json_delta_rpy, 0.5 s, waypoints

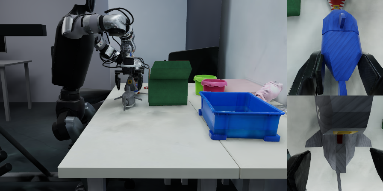R 215 -55 80, -1 4 -100, 100 -7 -2, 79. L 230 145 42, -6 -81 -59, -100 6 1, 41. Camera 307 -1138 272, -2 98 -20, 100 2 0

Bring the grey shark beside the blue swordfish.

{"right": {"position": {"x": 0.2, "y": 2.1, "z": 5.9}, "rotation": {"roll": 9.5, "pitch": -0.9, "yaw": 0.3}, "grip": 1.00}, "left": {"position": {"x": -0.1, "y": 0.0, "z": -0.1}, "grip": 0.35}}
